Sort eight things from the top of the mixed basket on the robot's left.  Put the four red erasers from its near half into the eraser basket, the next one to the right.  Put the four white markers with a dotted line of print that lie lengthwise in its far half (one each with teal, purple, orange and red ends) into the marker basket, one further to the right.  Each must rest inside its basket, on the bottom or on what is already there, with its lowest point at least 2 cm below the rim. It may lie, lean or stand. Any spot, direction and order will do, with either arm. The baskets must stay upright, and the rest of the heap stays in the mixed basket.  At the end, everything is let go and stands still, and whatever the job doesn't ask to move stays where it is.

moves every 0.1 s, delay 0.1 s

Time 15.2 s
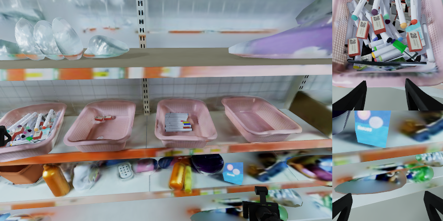C532 R601687351520561576598486485090e569656203 L354601359480572567596501528048e351522223 E511533

E556499
E512499
hold
hold
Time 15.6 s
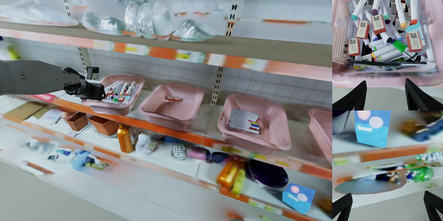C537 R642692300551561560582486445090e551661180 L422606413511572569599501484048e361528290 E533536

L501500510498497499500
L500502520497493498500
L502505537495489495500
L503510545493487494500
L503514549494487495500e515560541
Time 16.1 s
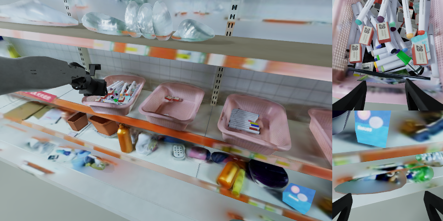C537 R642692300551561560582486445090e551661179 L422606422506575566600497495048e363536297 E533536

L503517550494489495500e519564541
L504516542496493496500e519553534
L504512536498496497500e517542527
L504505522e511524516
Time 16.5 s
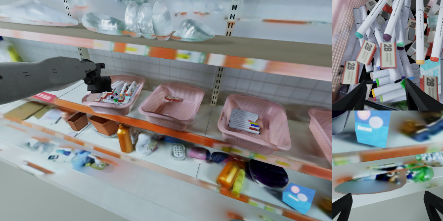C537 R642692300551561560582486445089e551661179 L422612436501578562600493506048e368552308 E533536

L503500508
hold
L498497500
L498496500
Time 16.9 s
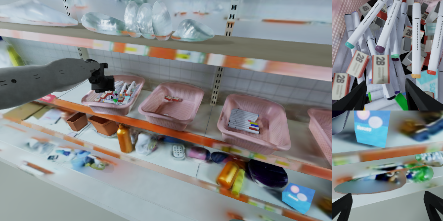C537 R642692300551561560582486445089e551661180 L423613440502578562599492507048e371558311 E533536

L498497500
L498497500
L498497500
L498497500
L499498500
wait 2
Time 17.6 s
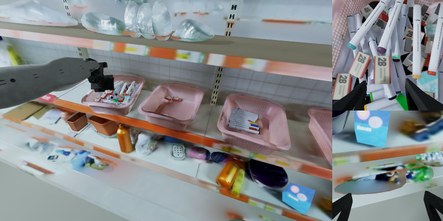C537 R642692300551561560582486445089e551661180 L423613440502578562599492507048e371558311 E533536

hold
L499503504
L498508508500500501500
L497510511
L503514509499500501500
L504514506
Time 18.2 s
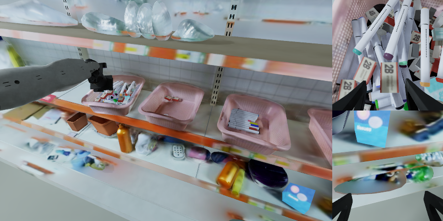C537 R642692300551561560582486445089e551661180 L421615443500578562600494508048e372560313 E533536

L504511505
L502509504
L501509503
L501506502500500499460
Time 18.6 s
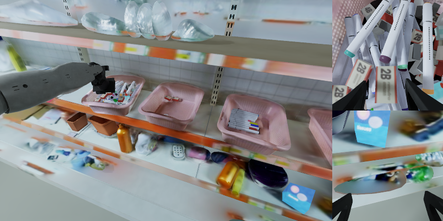C537 R642692300551561560582486445089e551661180 L421619445499579562600495508048e373564315 E533536

L503504501500500499460
L502502500500500500468
L502501500500500500478
L503501500500500499479
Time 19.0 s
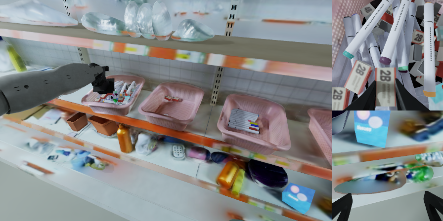C537 R642692300551561560582486445089e551661180 L421619445500578562600494508022e374564315 E533536

L502501500500500500479
L502495500
L501489500
L500481499
L501474497
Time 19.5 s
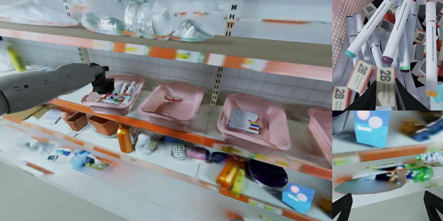C537 R642692300551561560582486445089e551661180 L421619445499579561600496508022e374564315 E533536

L501478499
L498488501
L500498500
hold
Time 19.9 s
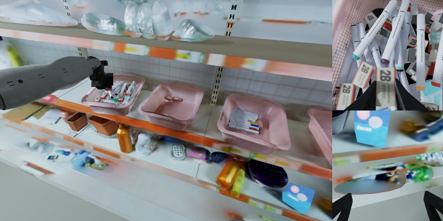C537 R642692300551561560582486445089e551661180 L421612444499578562600495508022e373562314 E533536

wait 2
L505491494501501501490
L509482488503502502490
L530483484503505501490
L542488484503507501490
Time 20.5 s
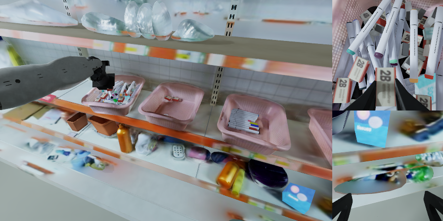C537 R642692300551561560582486445089e551661180 L425610441499578563600497505022e372560313 E533536

L558493485502509500490
L568499484501511500490
L571500484501511500490
L570499483501511499490
